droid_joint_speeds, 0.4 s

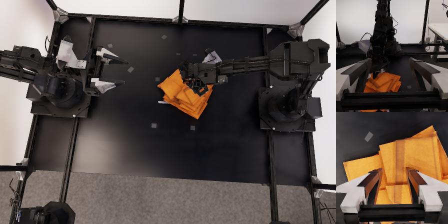R joints -5 21 10 -17 69 145, 86 -79 69, 26 -17 -95, -77 -63 -10, 35. L joints -2 -56 70 0 -15 0, -3 173 314, -3 -100 1, -100 3 0, 60. Camera -283 21 928, 26 1 -97, 6 -100 1

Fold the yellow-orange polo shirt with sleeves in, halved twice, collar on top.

[0.00, 0.00, 0.00, 0.00, 0.00, 0.00, 0.43, 0.00, 0.00, 0.00, 0.00, 0.00, 0.00, 0.00]
